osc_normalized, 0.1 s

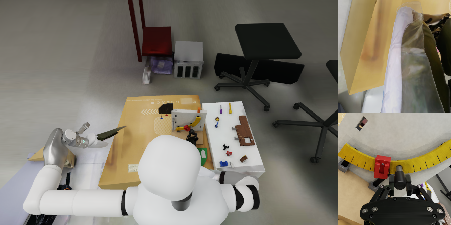R 485 -121 70, 100 -8 0, -6 -71 71, 19. L 384 417 113, 19 -48 -86, 19 -84 51, 70. Camera -160 33 1250, 56 -1 -83, -4 -100 -1

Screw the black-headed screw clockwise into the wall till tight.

[0.004, 0.000, 0.000, 0.142, -0.010, -0.003, 1.00, 0.000, 0.000, 0.000, 0.000, 0.000, 0.000, -1.00]
